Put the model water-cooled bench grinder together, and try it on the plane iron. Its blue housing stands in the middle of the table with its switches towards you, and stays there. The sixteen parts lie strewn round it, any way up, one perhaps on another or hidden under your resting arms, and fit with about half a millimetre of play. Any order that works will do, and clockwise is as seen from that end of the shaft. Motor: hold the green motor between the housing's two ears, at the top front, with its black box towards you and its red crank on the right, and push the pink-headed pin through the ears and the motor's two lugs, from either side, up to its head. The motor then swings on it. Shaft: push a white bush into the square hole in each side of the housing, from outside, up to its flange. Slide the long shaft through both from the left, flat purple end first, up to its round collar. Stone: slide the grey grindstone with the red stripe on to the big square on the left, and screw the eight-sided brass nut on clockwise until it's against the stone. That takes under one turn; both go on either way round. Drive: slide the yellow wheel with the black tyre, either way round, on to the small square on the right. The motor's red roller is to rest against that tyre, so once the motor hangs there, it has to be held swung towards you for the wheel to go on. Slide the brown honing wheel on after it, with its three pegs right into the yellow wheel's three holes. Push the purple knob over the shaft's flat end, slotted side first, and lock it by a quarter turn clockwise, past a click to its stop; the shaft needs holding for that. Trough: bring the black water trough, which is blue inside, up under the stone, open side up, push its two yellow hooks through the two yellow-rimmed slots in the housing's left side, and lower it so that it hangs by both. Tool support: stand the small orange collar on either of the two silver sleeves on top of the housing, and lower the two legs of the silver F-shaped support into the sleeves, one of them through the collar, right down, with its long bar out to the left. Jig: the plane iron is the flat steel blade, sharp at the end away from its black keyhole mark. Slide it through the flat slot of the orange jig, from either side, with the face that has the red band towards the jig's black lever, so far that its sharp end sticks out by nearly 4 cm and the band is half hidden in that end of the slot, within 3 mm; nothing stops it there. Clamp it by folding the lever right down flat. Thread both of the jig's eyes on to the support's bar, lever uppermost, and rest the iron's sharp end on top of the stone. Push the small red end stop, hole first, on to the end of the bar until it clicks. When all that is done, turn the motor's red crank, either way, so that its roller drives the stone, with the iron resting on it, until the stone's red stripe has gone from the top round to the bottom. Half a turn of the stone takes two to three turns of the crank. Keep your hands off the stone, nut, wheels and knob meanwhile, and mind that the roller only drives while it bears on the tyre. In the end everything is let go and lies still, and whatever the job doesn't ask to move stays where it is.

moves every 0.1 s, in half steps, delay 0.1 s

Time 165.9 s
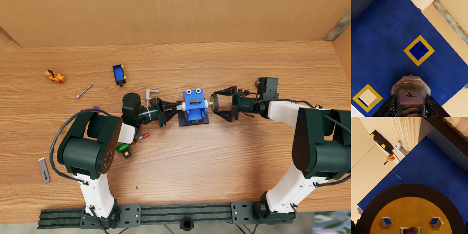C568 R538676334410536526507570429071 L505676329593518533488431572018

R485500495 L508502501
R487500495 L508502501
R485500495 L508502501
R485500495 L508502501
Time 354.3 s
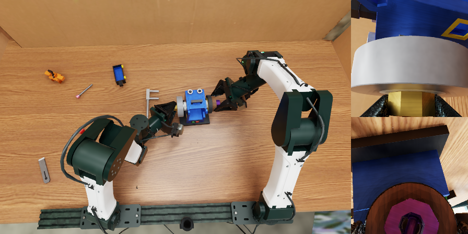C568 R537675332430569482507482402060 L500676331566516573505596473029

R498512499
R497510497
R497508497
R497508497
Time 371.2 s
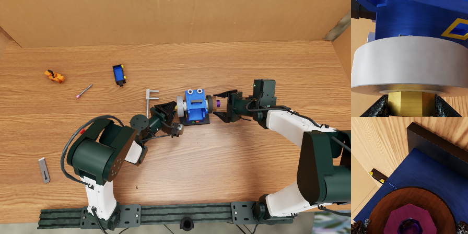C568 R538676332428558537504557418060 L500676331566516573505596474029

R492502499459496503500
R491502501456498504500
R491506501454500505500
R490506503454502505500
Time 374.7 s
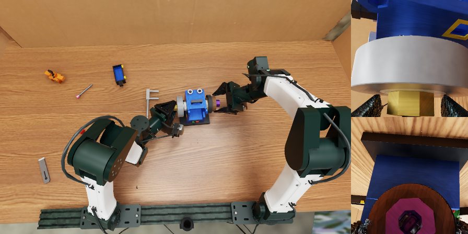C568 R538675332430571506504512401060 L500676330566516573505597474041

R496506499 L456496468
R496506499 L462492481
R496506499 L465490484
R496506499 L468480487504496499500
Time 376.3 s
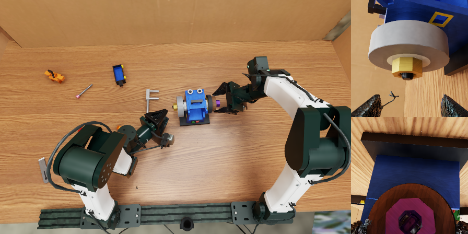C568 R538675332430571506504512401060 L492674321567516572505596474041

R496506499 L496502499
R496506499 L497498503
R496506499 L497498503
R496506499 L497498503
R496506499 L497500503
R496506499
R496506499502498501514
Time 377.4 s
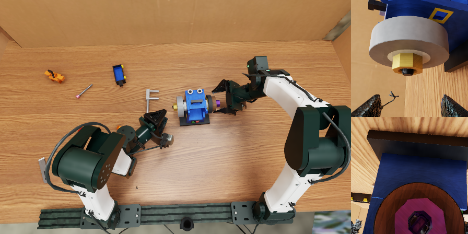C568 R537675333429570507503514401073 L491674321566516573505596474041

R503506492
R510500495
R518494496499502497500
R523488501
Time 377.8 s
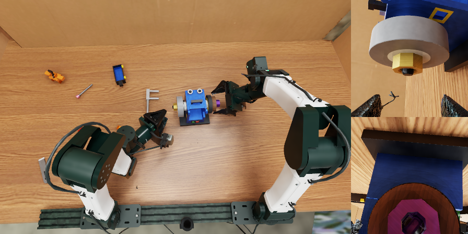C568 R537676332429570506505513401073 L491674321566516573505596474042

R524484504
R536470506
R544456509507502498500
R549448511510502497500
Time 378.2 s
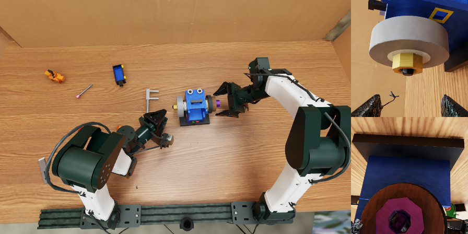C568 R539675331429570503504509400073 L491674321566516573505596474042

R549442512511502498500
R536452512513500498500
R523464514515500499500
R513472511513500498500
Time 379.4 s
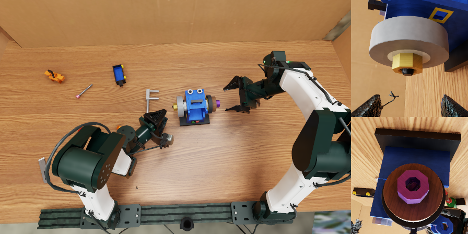C568 R546667332429570507503513401073 L491674321566516573505596474042

hold
R493498496501496496500 L496500505496498499500
R487494489502492494500 L491498508493496496500
R476482479506484487500 L480494521486490493500
R466472469510476482500 L471488530479484488500
R455460459516468478495 L461474539474478483500
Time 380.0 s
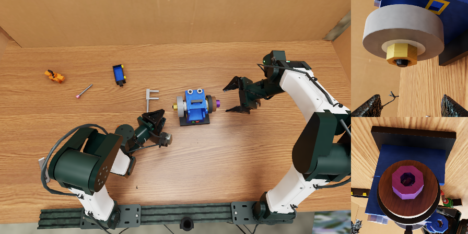C568 R546666331431572506505513401073 L490676322565520574506595470042

R455454453519462475495 L455464546474472478500
R461456448522460472495 L449458544474468476500
R465462448523458470500 L446458541472468476500
R468476453523458470500 L442456533472466476500
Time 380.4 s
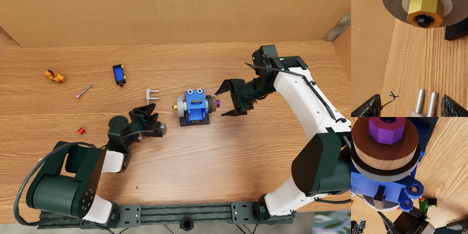C568 R537656321439579499527520406067 L480674327554531578519586453042

R467490461523458470500 L442450529475466474500
R464508471521458469500 L442446520477464473500
R461520478521460469500 L442446516477464473500
R459528484523460470494 L440446507477462473500
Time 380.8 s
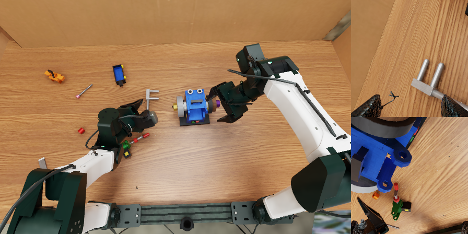C568 R530653315451587497550525417066 L470670329542541581537574444042

R458530488523460470494 L440444503477462473500
R455532489524460472495 L441442493479462474500
R455532489526460473500 L441440486481460475500
R456534487526460473500 L443440476483460475500
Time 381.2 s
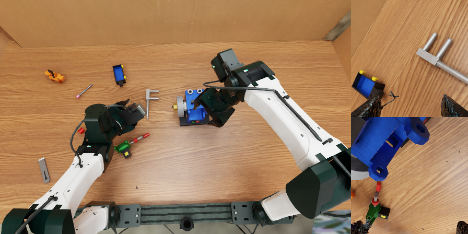C568 R521656311461592498570527434059 L460665326530551581556559442042

R457536483525460471500 L444440472483460475500
R458538481525462471495 L447440465483458475500
R458540481527462471495 L449442457486458474500
R457540479527462471500 L445446456487458476500
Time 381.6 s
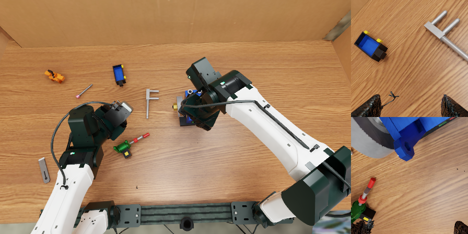C568 R511657309470595505585529455055 L450660318519560578574543449042

R459542473525462471500 L441450456487458476500
R459540473524464472500 L434456465486458478500
R460542474526466473500 L428458471486460478500
R477540481519476477500 L448466484493472483500
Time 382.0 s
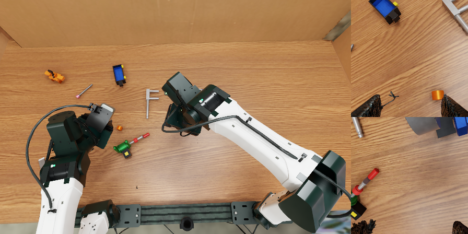C568 R500658304476596514594527478054 L439655309507567573589529464042

R480540478519476475494 L450468487496476482500
R472538478521474476494 L447472482491476478500
R476538479519478477500 L455472489494482481500
R471540475520476477500 L455472489495482479500
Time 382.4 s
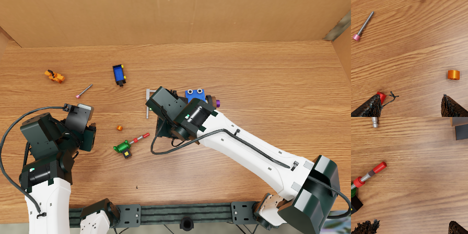C568 R494658300478595522597523495049 L427652304499572569596520480042

R465542473525474477500 L450474479494478475500
R472544476520478479500 L461476484496482480500
R466556476520476477500 L470474490500486481500
R457564479523476476500 L474476485499486478500
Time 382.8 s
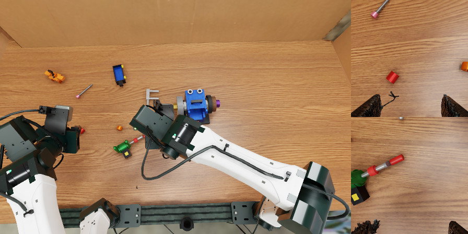C568 R487657295478593530597520510049 L419651300496575566599512493042

R466564482521480476500 L478478490500488481500
R462572481519480477500 L488478498503494486500
R456574485522482480500 L497482503504498489500
R449582482522480478500 L497484501503498491500
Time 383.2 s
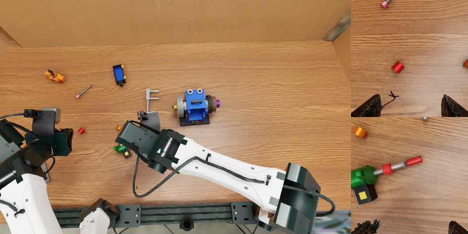C568 R477662292476590538596515525049 L413649296496577564600504502042

R449588476522480478500 L501486504503500492500
R449586476524480481500 L504486506503502492500
R452578479523482483500 L506486508503502492500
R470566483518486483500 L506488508502502494500
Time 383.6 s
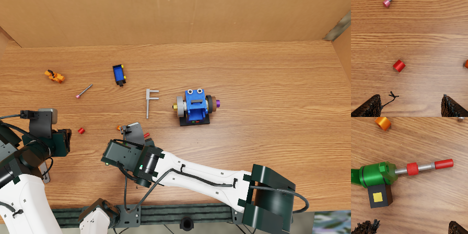C568 R466671288475586544593508537049 L413648296496577564600503504042

R475560487518488485500 L506488508502502494500
R474550489518490489500 L506488508502504494500
R477552486517492489500 L506490508502504494500
R484552484513492486500 L504496506
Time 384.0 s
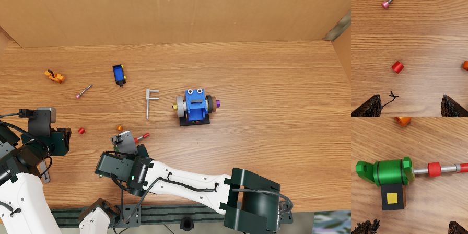C568 R461676285474584548590503544049 L413647296497577564600501503042

R487548489513494487500
R486540493511496491500
R489532496511498493500
R489532494509498492500
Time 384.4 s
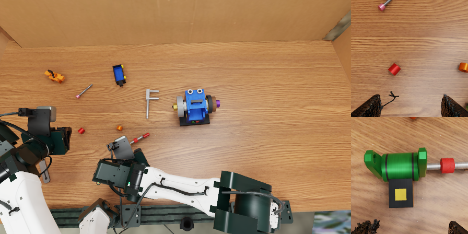C568 R459680283474583550588499547049 L413647297499576565600499502042

R487534494509498492500
R486536491509496492500
R489538490509496492500
R492534493509498492500
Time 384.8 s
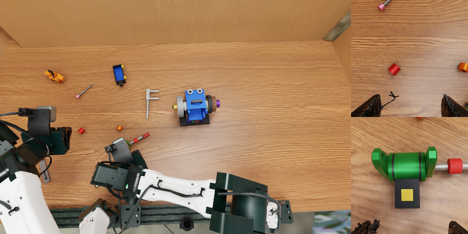C568 R457681282474582551588498548049 L414647297499576564600499502042

R497532497507498492500
R498530499506500494500
R498528499506500494500
R498528499506500494500
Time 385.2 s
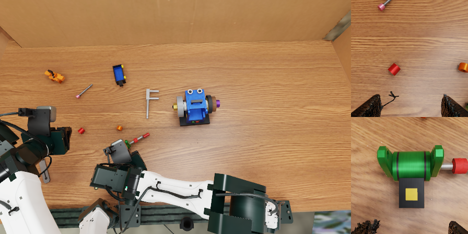C568 R456681282473582551587498549049 L413647297499576564600499502042

R501528498506500494500
R501524498504500493500
R501514498
R500506500
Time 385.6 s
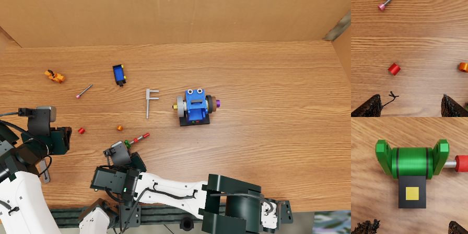C568 R456684281475581553587495549049 L413647297499576564600499502042

hold
hold
hold
hold
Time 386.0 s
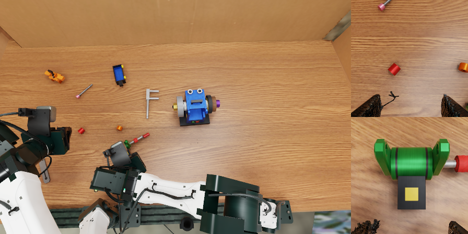C568 R456685281476581554587494549049 L413647297499576564600499502042

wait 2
R501512511
R499524523
R494532530
R495536532498502499500
R497524527
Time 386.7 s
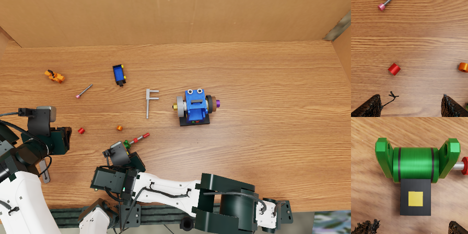C568 R455687282475581554587493550049 L413647297499576564600499502042

R494518523
R491516520
R493516521
R498514518
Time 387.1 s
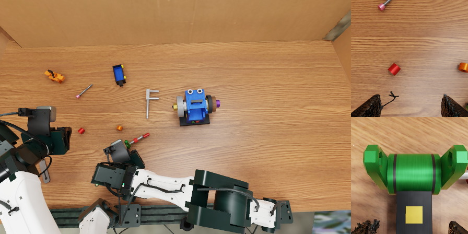C568 R454691285476580554587493549049 L413647297499576564600499502042

R499514516
R495514515
R494516517
R496518518
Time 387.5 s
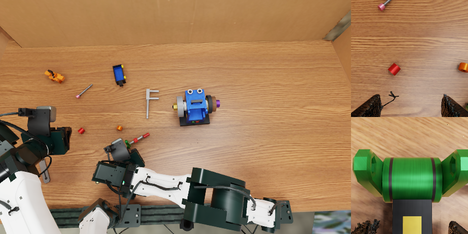C568 R454693287477580555587492549049 L413647297499576564600499502042

R497514516
R496508511
R497504509
R497502508
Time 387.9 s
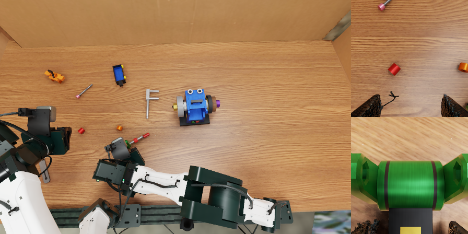C568 R453695288477580555587492548049 L413647297499576564600499502042

R497504508
R497504508
R500504506
R501504503
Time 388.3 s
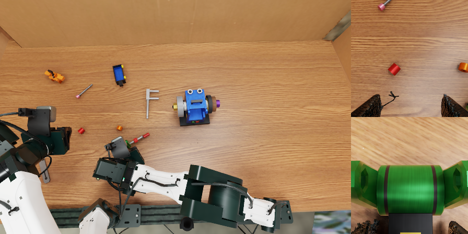C568 R453695289476581554587493548049 L413647297499576564600499502042

hold
hold
hold
hold
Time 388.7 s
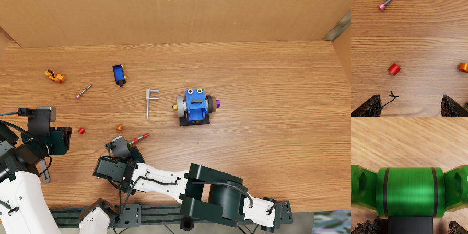C568 R453695289476581553587494549049 L413647297499576564600499502042

R502502501501500498460
R502502501501500498460
R502502501500500500473
R502502501500500500475
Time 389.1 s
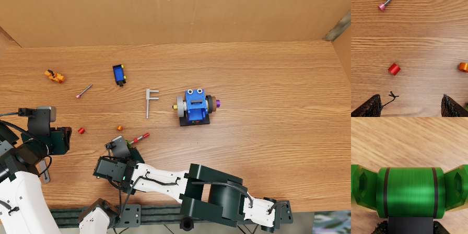C568 R453695289476581553587494549026 L413647297499576564600499502042

R502502501500500500474
R502502501500500500474
hold
hold
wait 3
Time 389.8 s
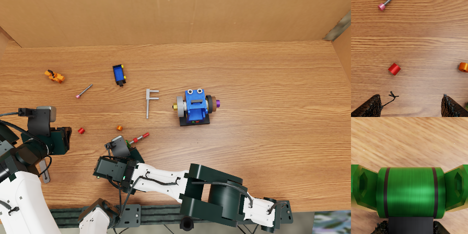C568 R453695289475581553587494549026 L413647297499576564600499502042

hold
R503502497
R503502499
R503502499
R503502499
R504502499
R503502499
R505502498
R503500497
R503502497
R503502497
R503502499
R503500499 L496500507500502500500
L493498514500506500500
L483502538501516498500
L474502557503526499500
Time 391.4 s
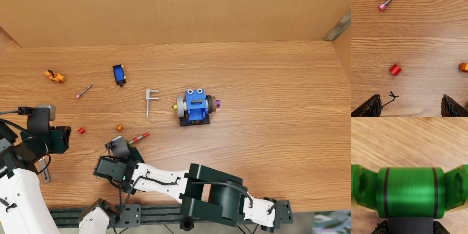C568 R452695289475581553587494549026 L412647298500577564600499501042

L470510570508534496500
L468510576511538498500
L473510571513536498500
L473514571516536497500
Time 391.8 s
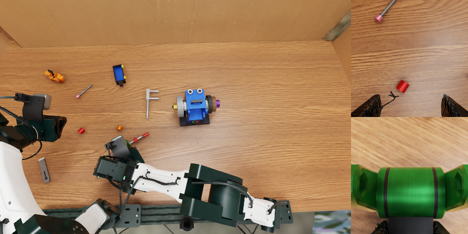C568 R452695289475581553587494549026 L406651309511578562599496488042

L473520571516536497500
L472526571516534495500
L475532567518534496500
L473536565521532495500
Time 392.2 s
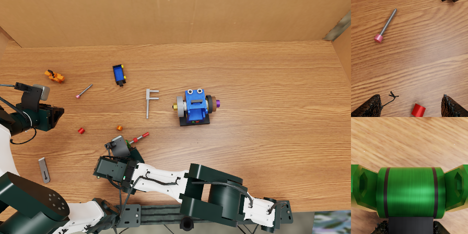C568 R452695289475581553587495549026 L400655318521576562596495474042

L474538563521532495500
L476546557521530495495
L479550556523530495495
L480550552523528495500
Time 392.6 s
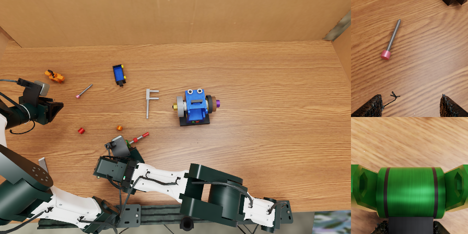C568 R452695289475581553587495549026 L394665329533570563591494459039

L481556549523526493500
L483556545523524493500
L484554539523522493500
L492536529519518494500
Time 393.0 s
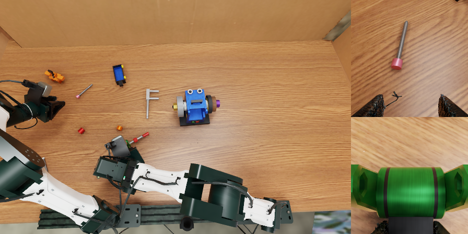C568 R452695289475581553587495549026 L390674335541566563586495449037

L496528524518514496500
L499524523518512496500
L500526519515510494500
L499528515513510494500
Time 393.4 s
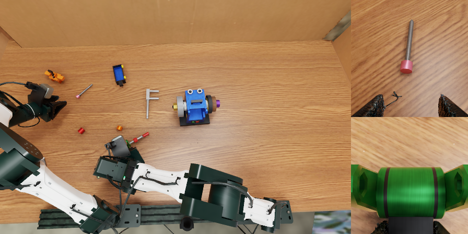C568 R452695289475581553587495549026 L387682339547561564582498443037

L500522513513508494500
L501516511511506493500
L503516510511506493500
L503516510510506495500
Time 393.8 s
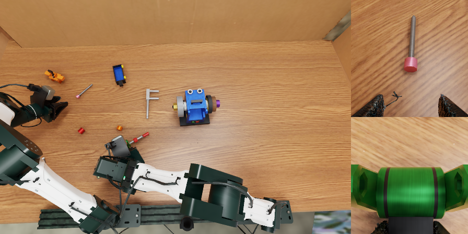C568 R453695289475581553587495549026 L386685341549558565580499440037

L504518508508506494500
L502514507508504494500
L502510505508502494500
L505506504506502494500
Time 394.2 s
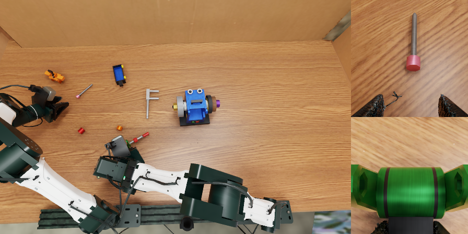C568 R453695289475581553587495549026 L386688341550557565579501439037

L507504504504502493500
L508504503504502493500
L508504503504502493500
L508504501504502495500
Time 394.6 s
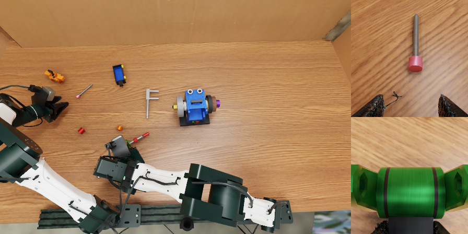C568 R453695289475581553587495549026 L386688342551556566579501438037

L506504502
L502502501
L503504499
L503504499
